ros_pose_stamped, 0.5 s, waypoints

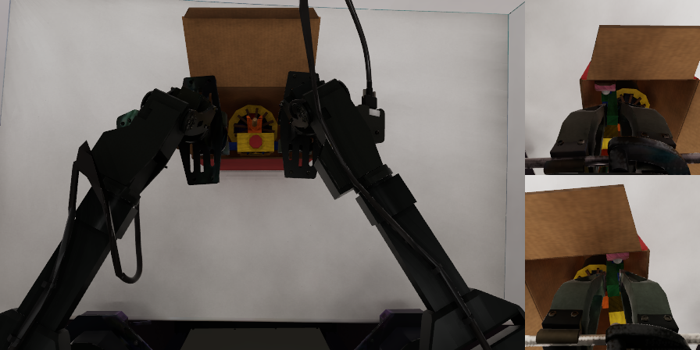R 401 -59 228, -2 8 -100, -100 7 2, 12. L 399 57 227, 3 -15 -99, 100 1 2, 12. Camera 298 -4 854, 7 -1 -100, -1 -100 1
right_pose: {position: {x: 0.4011, y: -0.0593, z: 0.2279}, orientation: {x: -0.683, y: 0.730, z: 0.034, w: 0.022}}
right_gripper: {position: 0.0124}
left_pose: {position: {x: 0.3994, y: 0.0569, z: 0.2270}, orientation: {x: 0.701, y: 0.709, z: -0.045, w: 0.064}}
left_gripper: {position: 0.0119}

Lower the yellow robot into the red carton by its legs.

right_pose: {position: {x: 0.3863, y: -0.0288, z: 0.2138}, orientation: {x: -0.702, y: 0.710, z: 0.051, w: 0.029}}
right_gripper: {position: 0.0000}
left_pose: {position: {x: 0.3914, y: 0.0400, z: 0.2004}, orientation: {x: 0.707, y: 0.703, z: -0.058, w: 0.058}}
left_gripper: {position: 0.0000}
